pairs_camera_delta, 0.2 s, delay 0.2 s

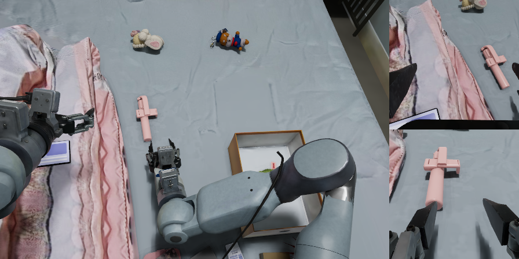R -109 41 898, -22 -60 77, 98 -15 16, 55. L -290 -56 669, 2 -43 90, 99 13 4, 101. Camera 872, 8 -46 -88

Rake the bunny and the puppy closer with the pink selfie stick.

R: position x=-29 y=+18 z=-31 rotation rx=-0.4 ry=-1.2 rz=-1.2 grip=+1
